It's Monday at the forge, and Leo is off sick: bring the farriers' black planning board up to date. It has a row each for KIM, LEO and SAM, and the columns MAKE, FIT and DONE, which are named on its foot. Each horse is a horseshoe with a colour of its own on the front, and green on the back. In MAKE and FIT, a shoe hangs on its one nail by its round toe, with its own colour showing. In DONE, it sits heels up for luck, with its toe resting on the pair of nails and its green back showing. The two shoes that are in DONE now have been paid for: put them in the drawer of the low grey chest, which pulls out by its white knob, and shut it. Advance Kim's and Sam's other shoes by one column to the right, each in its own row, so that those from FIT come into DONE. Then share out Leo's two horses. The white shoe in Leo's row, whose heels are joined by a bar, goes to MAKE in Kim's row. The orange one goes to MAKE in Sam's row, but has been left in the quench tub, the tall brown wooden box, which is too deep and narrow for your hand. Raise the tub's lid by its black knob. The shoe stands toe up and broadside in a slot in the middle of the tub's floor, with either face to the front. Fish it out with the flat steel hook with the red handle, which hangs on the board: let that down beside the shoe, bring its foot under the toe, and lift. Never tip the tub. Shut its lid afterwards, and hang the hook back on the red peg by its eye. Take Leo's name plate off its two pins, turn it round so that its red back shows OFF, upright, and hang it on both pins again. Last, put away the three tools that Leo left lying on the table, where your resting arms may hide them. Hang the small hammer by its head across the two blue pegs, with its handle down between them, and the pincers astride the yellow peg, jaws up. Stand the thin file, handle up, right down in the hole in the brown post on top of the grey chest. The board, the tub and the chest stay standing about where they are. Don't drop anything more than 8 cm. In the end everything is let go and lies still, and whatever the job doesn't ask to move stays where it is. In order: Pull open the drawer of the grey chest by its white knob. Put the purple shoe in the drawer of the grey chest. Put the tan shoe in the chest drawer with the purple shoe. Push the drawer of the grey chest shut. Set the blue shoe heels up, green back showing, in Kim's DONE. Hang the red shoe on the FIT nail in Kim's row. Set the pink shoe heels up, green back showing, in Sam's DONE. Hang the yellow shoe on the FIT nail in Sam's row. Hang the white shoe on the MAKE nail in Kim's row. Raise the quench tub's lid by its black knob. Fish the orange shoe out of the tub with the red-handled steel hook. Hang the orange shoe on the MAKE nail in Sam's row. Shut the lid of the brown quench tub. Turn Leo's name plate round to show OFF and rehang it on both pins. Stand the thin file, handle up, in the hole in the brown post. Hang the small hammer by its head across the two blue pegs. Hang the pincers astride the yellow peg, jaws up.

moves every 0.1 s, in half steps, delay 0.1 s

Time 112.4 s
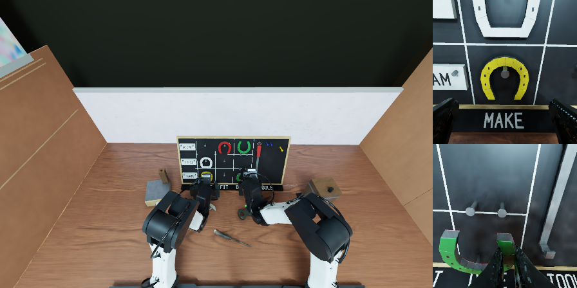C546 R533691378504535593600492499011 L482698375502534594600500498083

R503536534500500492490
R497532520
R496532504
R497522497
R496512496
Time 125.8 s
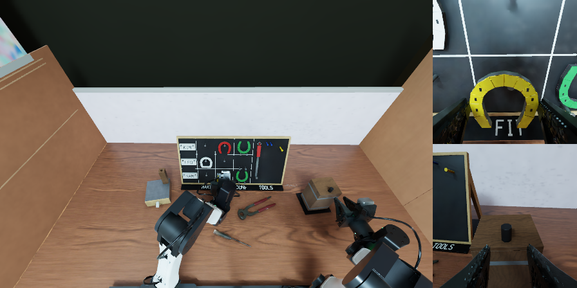C546 R616669337490509599600501510035 L503695378502538593600502497061

L510476510507498496490
L509480506506498497490
L509480506506498497490
L509480506506498497490
L509480506506498497490
L510480507506498497490
L510482504506498497490
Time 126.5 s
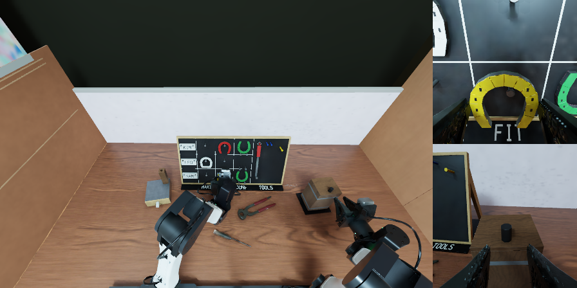C546 R616669337490509599600501510035 L503694379501537593600502498061

L510482504
L510484504
L511486503
L511498511506502497490
L511512520506502497490
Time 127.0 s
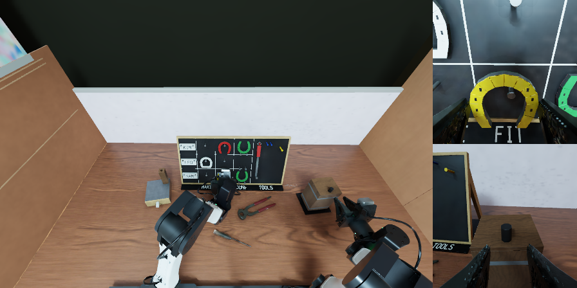C546 R616669337490509599600501510035 L503694379501535594600501499061

L509530525504502501490
L509538528
L509532525
L506524523
L503508517
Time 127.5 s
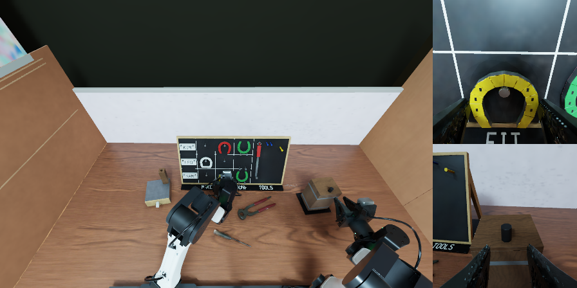C546 R616669337490509599600501510035 L505700382501534594600501498061

L500502511
L500500508
L501500507
L501500507
L501500507
L501500507
L501500507
L500500506
L500498503
